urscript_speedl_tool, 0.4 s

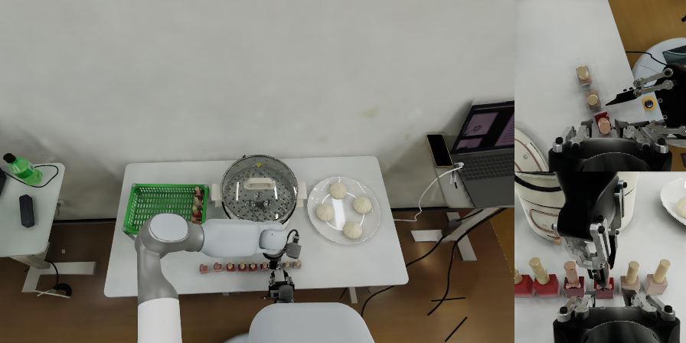R 100 1306 289, -3 69 72, 100 0 4, 37. L 94 1287 310, 13 99 -4, -28 0 -96, 35. Camera 1348, 1 87 49, 100 -1 0

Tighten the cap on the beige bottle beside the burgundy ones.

speedl(in_tool([-0.001, 0.025, -0.001, 0.00, 0.08, 0.01]), a=5) # right
rq_move(152) # right
speedl(in_tool([0.045, -0.018, 0.000, 0.12, 0.11, -0.68]), a=5) # left
rq_move(154) # left
